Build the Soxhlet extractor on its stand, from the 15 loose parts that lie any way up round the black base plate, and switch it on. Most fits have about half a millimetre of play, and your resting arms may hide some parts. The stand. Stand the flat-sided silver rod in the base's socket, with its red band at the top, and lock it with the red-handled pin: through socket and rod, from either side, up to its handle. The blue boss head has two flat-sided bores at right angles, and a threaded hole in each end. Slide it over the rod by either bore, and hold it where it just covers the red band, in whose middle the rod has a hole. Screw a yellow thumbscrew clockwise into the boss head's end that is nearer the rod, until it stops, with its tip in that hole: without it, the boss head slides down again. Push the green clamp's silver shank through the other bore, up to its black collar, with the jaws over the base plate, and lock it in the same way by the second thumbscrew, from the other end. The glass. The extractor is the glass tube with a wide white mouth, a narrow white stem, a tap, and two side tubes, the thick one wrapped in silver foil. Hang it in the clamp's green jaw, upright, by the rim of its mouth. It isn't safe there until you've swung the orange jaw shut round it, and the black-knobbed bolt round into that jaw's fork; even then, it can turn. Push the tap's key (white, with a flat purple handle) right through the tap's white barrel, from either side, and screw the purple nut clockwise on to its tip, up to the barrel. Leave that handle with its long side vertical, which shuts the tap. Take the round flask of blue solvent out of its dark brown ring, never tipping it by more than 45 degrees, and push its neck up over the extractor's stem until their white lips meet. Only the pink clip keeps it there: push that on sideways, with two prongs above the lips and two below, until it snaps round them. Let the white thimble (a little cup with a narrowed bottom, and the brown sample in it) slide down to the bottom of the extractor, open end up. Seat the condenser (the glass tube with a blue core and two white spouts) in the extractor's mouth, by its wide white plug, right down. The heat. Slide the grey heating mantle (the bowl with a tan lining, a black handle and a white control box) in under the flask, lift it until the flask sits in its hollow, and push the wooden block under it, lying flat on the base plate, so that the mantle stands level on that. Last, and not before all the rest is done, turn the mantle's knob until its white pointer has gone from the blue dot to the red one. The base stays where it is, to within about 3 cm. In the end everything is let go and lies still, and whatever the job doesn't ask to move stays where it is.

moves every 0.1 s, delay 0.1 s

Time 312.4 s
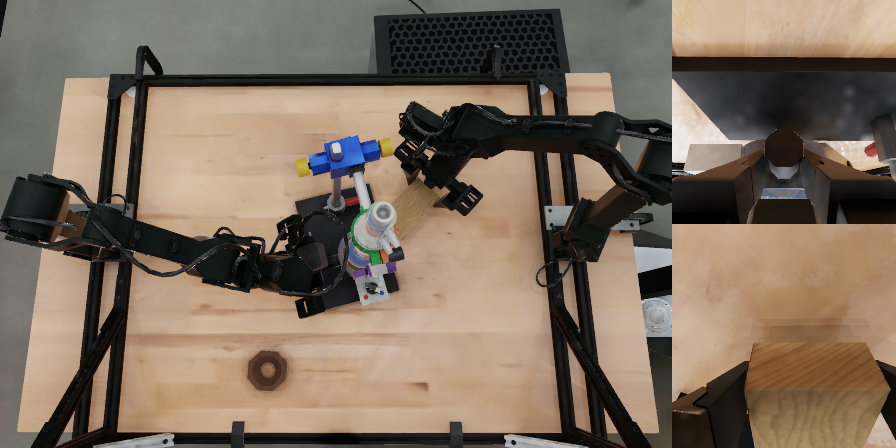C578 R543730316483596480573499432060 L496722280569570518474501597022

L500495500
hold
hold
hold
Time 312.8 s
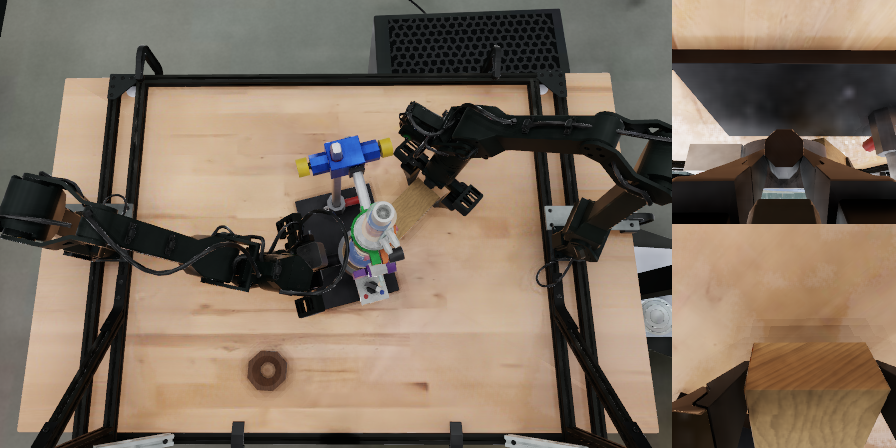C578 R543730316483596480573499432060 L496721280569570518474501597022

R497501498502501499490
R494502495503501498490
R493502494503501498490
R493502494
R493501494
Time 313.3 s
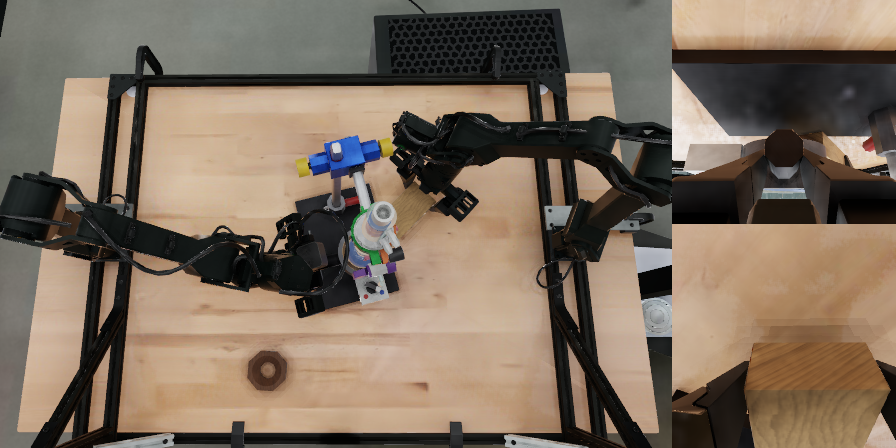C578 R541730314485597483573499431060 L496721280569570518474501597022

R493501494
R492501492
R490501490
R490501490
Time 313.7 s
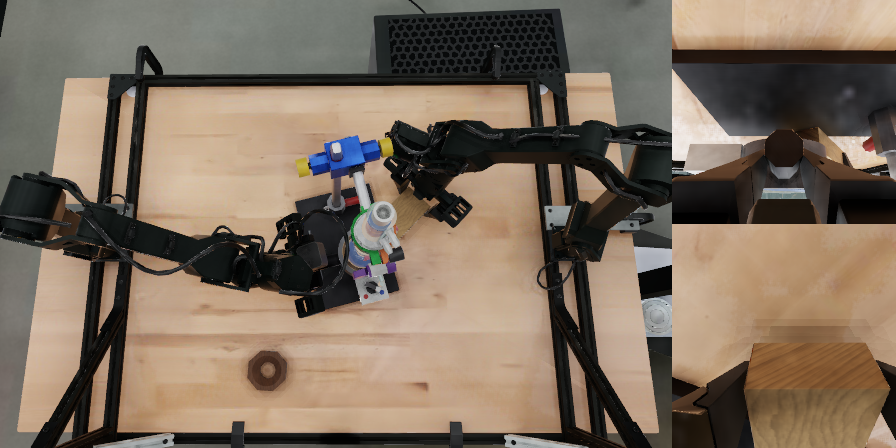C578 R538731311485597483573500431060 L496721280569570518474501597022

R490501490
R489500490499500501490
R489500489
R489500489
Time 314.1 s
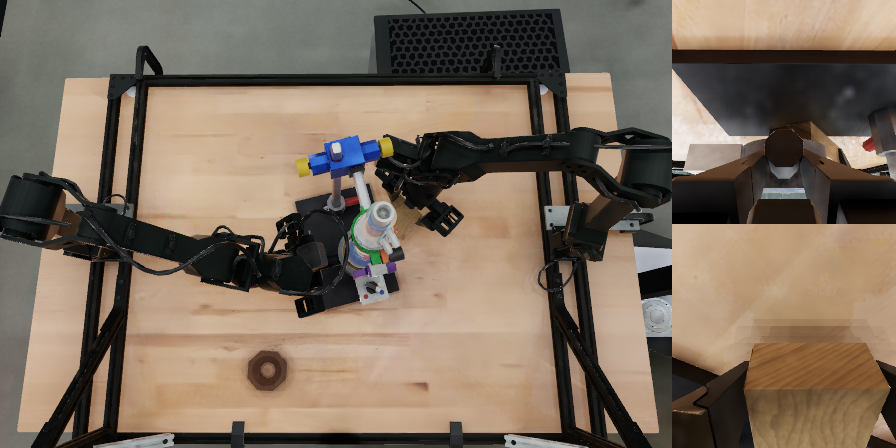C578 R533731306484597483573500431060 L496721280569570518474501597022

R489500489
R489500489
R490500490
R493500494
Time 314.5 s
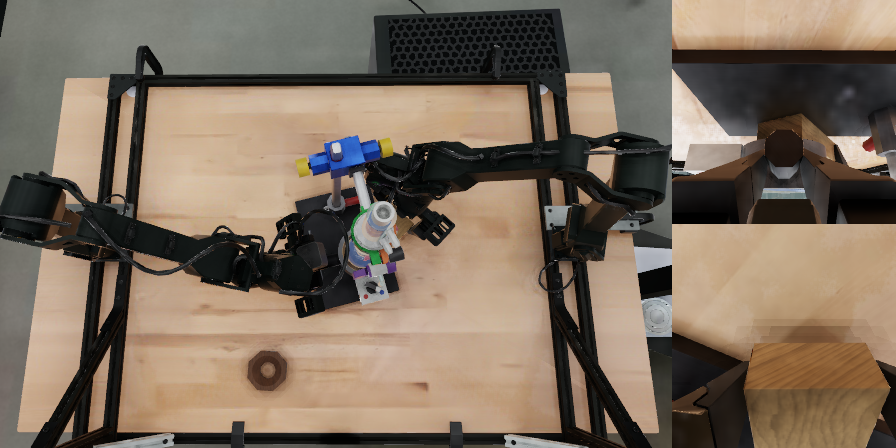C578 R530731302484597483573500431060 L496721280569570518474501597022

R495500495
R495500495
R495500495
R496501497
